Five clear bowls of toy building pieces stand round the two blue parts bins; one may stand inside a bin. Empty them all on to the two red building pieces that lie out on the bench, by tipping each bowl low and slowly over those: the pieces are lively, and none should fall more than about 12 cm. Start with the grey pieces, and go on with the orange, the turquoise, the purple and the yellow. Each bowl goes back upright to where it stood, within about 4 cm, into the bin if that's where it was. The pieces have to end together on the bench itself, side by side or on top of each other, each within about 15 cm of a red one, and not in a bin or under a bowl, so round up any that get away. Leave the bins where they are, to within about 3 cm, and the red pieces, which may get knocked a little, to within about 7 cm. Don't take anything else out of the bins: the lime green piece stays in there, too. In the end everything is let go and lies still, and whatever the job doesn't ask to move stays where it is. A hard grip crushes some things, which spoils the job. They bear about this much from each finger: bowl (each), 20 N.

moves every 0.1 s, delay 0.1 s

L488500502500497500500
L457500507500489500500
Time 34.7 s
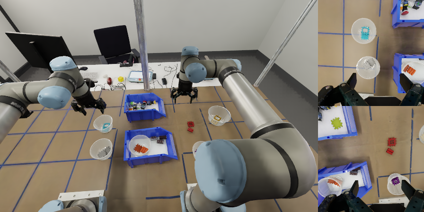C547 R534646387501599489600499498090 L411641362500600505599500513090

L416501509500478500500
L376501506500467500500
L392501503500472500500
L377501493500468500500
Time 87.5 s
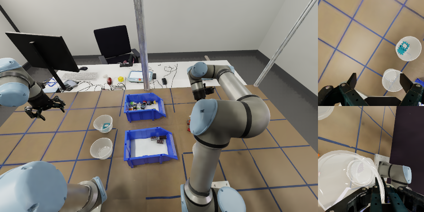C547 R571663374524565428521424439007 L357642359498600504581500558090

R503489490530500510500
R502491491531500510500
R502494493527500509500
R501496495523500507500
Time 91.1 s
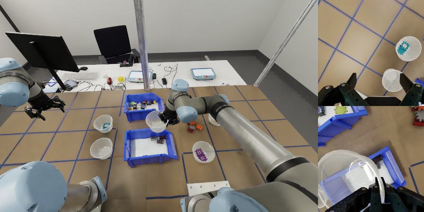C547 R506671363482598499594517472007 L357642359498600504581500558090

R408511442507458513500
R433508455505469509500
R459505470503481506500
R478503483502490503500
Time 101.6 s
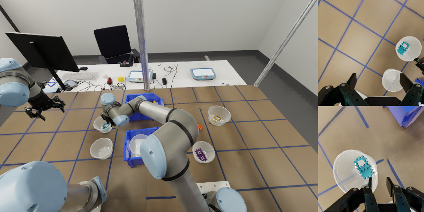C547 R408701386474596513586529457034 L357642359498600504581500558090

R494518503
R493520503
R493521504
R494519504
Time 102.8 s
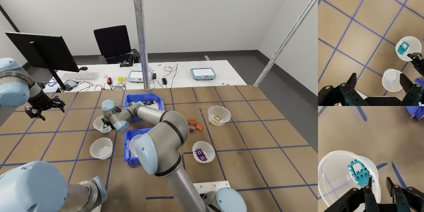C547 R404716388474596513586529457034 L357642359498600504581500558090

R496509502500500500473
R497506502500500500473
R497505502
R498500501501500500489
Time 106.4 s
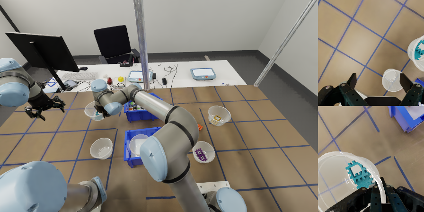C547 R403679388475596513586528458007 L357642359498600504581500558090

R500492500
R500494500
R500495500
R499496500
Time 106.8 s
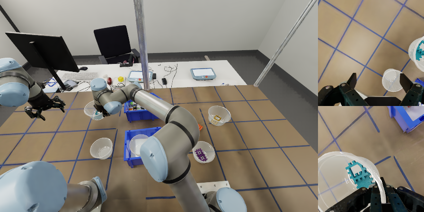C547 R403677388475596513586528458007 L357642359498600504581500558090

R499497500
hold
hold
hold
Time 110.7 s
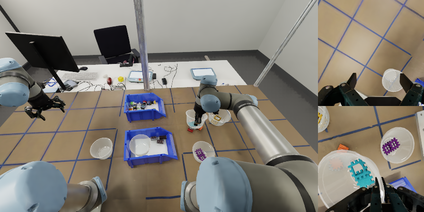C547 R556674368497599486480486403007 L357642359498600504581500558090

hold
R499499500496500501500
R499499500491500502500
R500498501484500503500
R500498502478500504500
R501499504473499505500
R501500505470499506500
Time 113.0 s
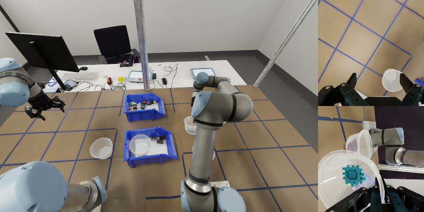C547 R558682377482532407494405468007 L357642359498600504581500558090

R502500511482500504500
R502500511483500504500
R502501511483500504500
R502501510483500504500
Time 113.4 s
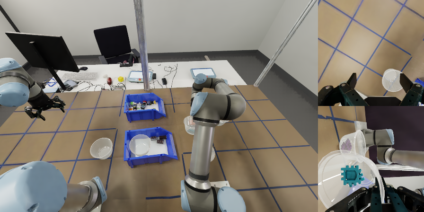C547 R558682380481517403497401483007 L357642359498600504581500558090

R503501510483500504500
R503500510483500503500
R503500511483500503500
R503496511482500504500
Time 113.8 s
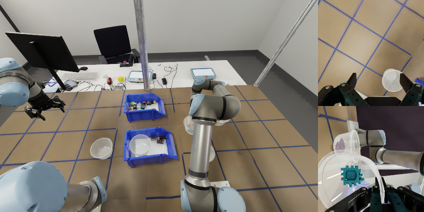C547 R559682382480502402500400498007 L357642359498600504581500558090

R503493512481500504500
R503490512481500504500
R503489512481500504500
R502486509486500503500
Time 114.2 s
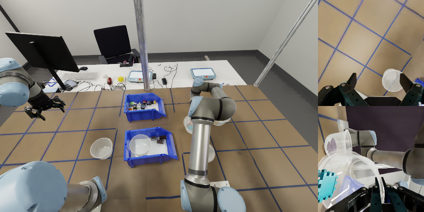C547 R559680385480487403503401513007 L357642359498600504581500558090

R502483506490500502500
R501480502498500500500
R500479498504500499500
R500481496507500499500
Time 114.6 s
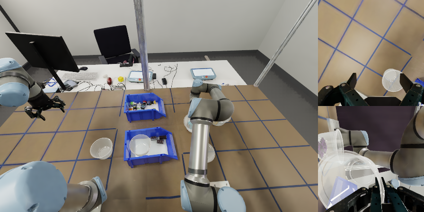C547 R560677386481477405504403522007 L357642359498600504581500558090

R498482492515499497500
R498485488520499496500
R497489485526499495500
R497491483529500494500
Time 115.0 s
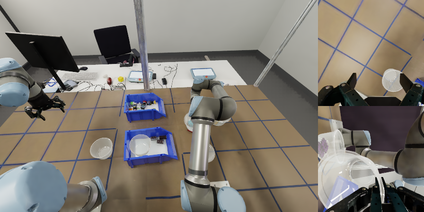C547 R560673385480488403503401512007 L357642359498600504581500558090

R496494482531500493500
R496496482532500493500
R496499482532500493500
R496502483533500493500
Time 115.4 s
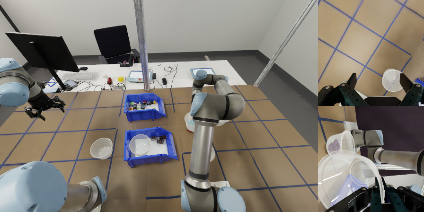C547 R559671380481513403498401487007 L357642359498600504581500558090

R496503483533500493500
R496503484533500493500
R497500485533500493500
R497496485532500493500
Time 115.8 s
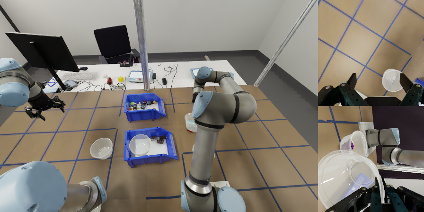C547 R558672376482540410492408461007 L357642359498600504581500558090

R497494487531500493500
R497494488529500494500
R497494490525500495500
R498496491524500495500
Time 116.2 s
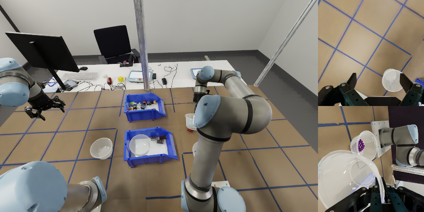C547 R557671373484563424488422439007 L357642359498600504581500558090

R498497492524500495500
R498498493521500495500
R498499494522500495500
R498500494522499495500
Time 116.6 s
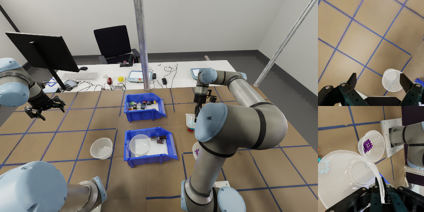C547 R557671371487577437485436425007 L357642359498600504581500558090

R499500495521499495500
R499501495520499495500
R499502496519500496500
R499502497518500496500
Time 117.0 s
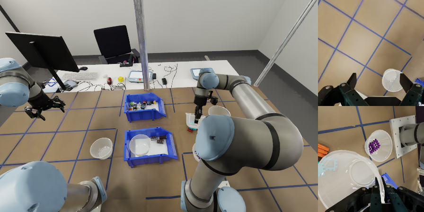C547 R557671370490587452483451415007 L357642359498600504581500558090

R499502497517500496500
R500503498515500497500
R500503498514500497500
R500503498512500497500
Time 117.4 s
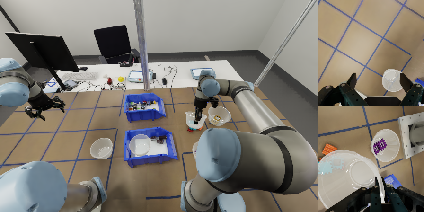C547 R556672369493593464482464409007 L357642359498600504581500558090

R500503499512500497500
R500503499511500497500
R500503499511500498500
R500503499510500498500
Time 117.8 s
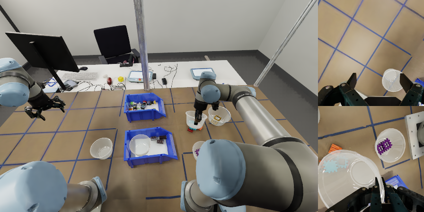C547 R556673369495596474481473406007 L357642359498600504581500558090

R500503499510500498500
R500503500510500498500
R500503500509500498500
R500502500507500498500
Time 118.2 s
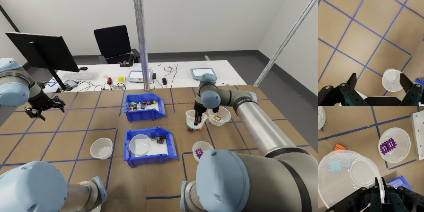C547 R556674368496598482481481404007 L357642359498600504581500558090

R500501500504500499500
hold
hold
hold
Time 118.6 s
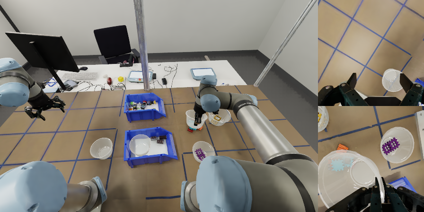C547 R556674368497599486480486403007 L357642359498600504581500558090

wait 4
R496498505501498500500
R484495519503493500500
R463491541505485501500
R434486564509475502500
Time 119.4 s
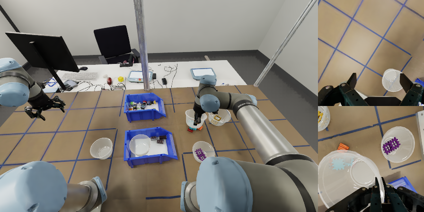C547 R555674370498599487483487402007 L357642359498600504581500558090

R400484584511465503500
R412487570510470503500
R381489576511464504500
R407493554509473503500
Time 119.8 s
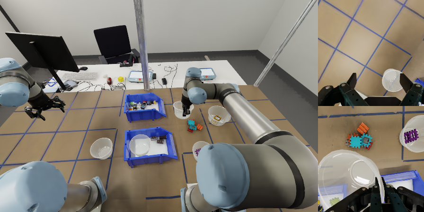C547 R537670386498600494506495400007 L357642359498600504581500558090

R370495558511466504500
R397497541508474503500
R355499542511466505500
R385501529508474504500
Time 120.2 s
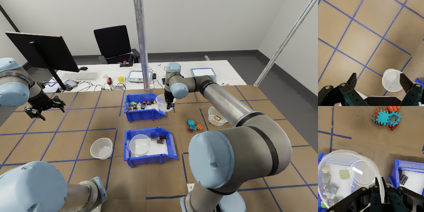C547 R510669399496600502531503405007 L357642359498600504581500558090

R344504523510466506500
R377504514508473504500
R340508502510466506500
R376508498507474504500
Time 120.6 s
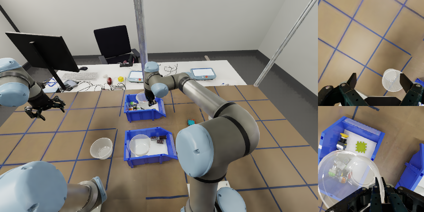C547 R478669406491599508554512416007 L357642359498600504581500558090

R345512483509468506500
R381510484506476505500
R359514469508472506500
R394511474506479505500
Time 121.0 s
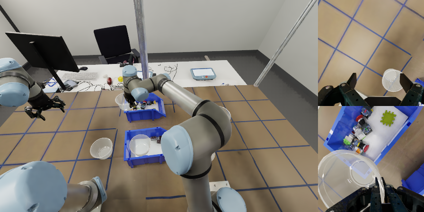C547 R445671403484598512571520433007 L357642359498600504581500558090

R382514462506477505500
R387515457506477505500
R403513460505481504500
R430510469504486503500
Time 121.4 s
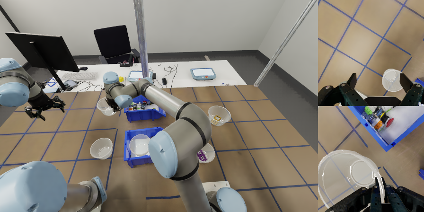C547 R417674395478597513582526449007 L357642359498600504581500558090

R457507480502491502500
R477504490501495501500
R488503495
R494502498
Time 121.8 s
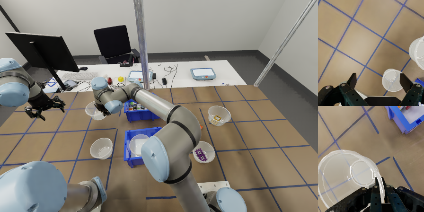C547 R404676389474596513586529457007 L357642359498600504581500558090

R497502499
R498501500
hold
hold
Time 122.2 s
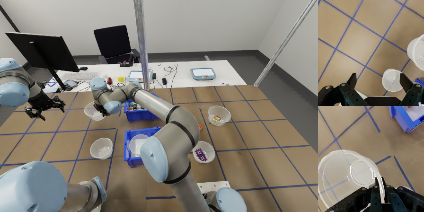C547 R403676388474596513586529458007 L357642359498600504581500558090

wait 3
R502506500
R502512500
R502518500
R502523500
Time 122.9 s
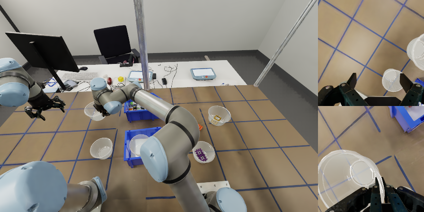C547 R402677388474596513586529458007 L357642359498600504581500558090

R502525500
R502526500
R501520500
R501520500
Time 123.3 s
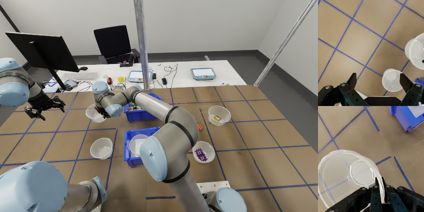C547 R403682388474596513586529458007 L357642359498600504581500558090

R501521500
R502523500
R502524500
R502525500
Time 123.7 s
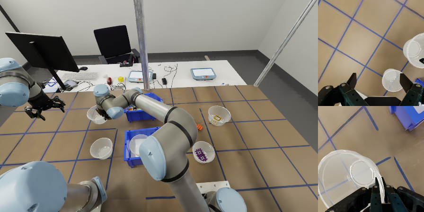C547 R403687388474596513586529458007 L357642359498600504581500558090

R502526500
R501520500
R501520500
R501521499
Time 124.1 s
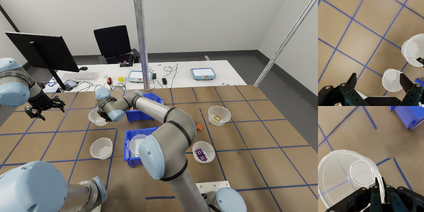C547 R403692388474596513586529458007 L357642359498600504581500558090

R502523499
R502524499
R502525499
R502526500
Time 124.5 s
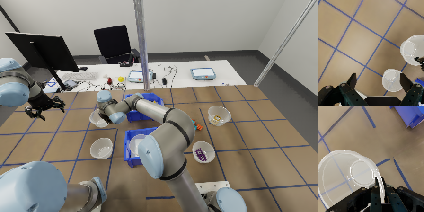C547 R403697388474596513586529458007 L357642359498600504581500558090

R501520500
R501520500
R501521500
R502523500
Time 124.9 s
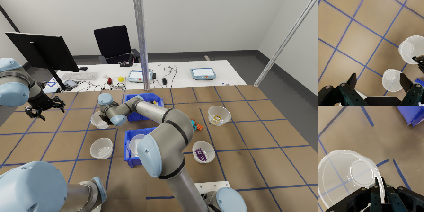C547 R403703388474596513586529458007 L357642359498600504581500558090

R502524500
R502525500
R502526499
R502520499
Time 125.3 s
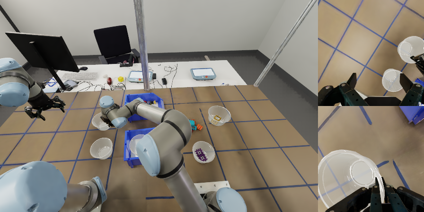C547 R404708388474596513586529458007 L357642359498600504581500558090

R501517500
R500514500
R499513501
R499513501
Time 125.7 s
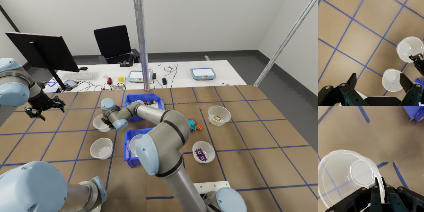C547 R404712388474596513586529458007 L357642359498600504581500558090

R499510501500500500527
R499508501500500500527
R500504500500500500527
R500500500500500500527
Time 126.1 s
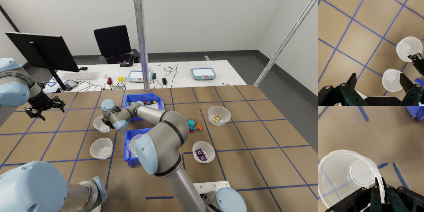C547 R404715388474596513586529458015 L357642359498600504581500558090

R502493499500500500511
R504487498
R505482497
R507477497
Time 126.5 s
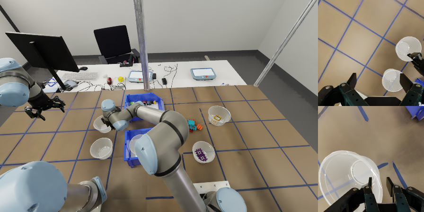C547 R404714388474596513586529458034 L357642359498600504581500558090

R507476497
R507478497
R507478497
R507478497
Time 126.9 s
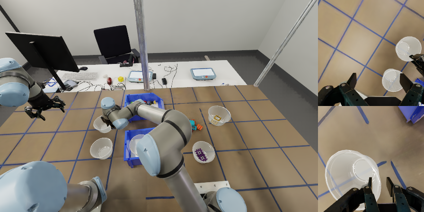C547 R405709387474596513586529458034 L357642359498600504581500558090

R507477497
R507476497
R508475497
R507478497
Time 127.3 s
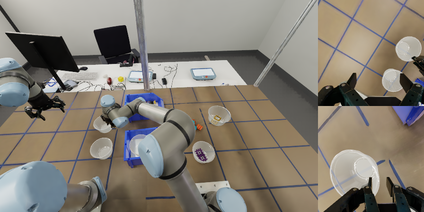C547 R407704386474596513586529458034 L357642359498600504581500558090

R505484498
R504489498
R502494499
R502496499
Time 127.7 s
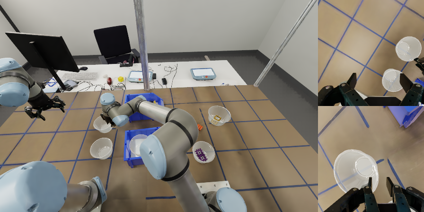C547 R408700386474596513586529458034 L357642359498600504581500558090

R501497500
R501498500
hold
hold
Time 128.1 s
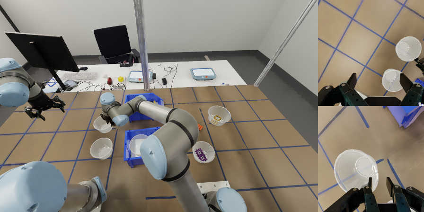C547 R408699386474596513586529458034 L357642359498600504581500558090

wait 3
R508499503
R532496510500501497500
R569491518501502493500
R614486524501502488500
R602488520501502489500
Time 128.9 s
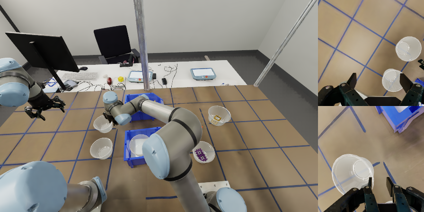C547 R415698388476596513586527457034 L357642359498600504581500558090

R635486517499502485500
R603490510499502489500
R638489502497502485500
R607492498498501488500
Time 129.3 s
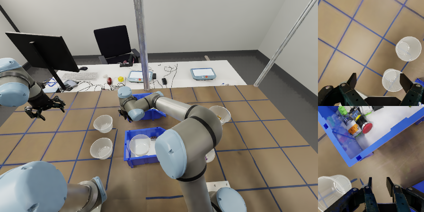C547 R444695393487598514588518456034 L357642359498600504581500558090

R644492486496501485500
R612495486496501488500
R645496468494501485500
R611498472495501488500
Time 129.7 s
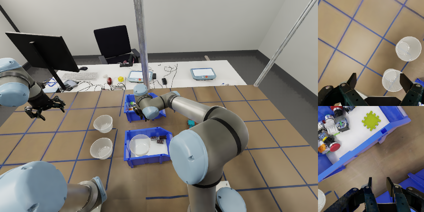C547 R474693391498599511589507455034 L357642359498600504581500558090

R638501452492501485500
R605501460493500489500
R625505439490500487500
R594505451492500490500
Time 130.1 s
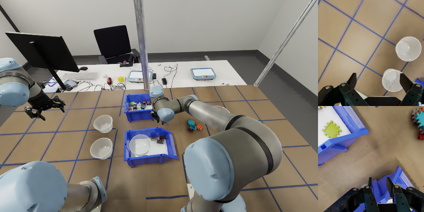C547 R504692383509599506589494454034 L357642359498600504581500558090

R608509432490500489500
R610512419488500488500
R588511432490500491500
R583513426489500491500
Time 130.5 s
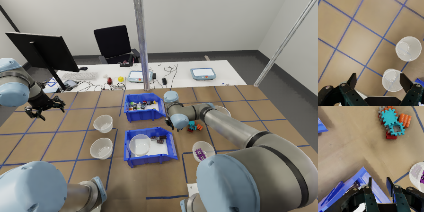C547 R530694368519598498588483455034 L357642359498600504581500558090

R569513431489500493500
R554512442491500494500
R537509458493500496500
R522506474496500498500
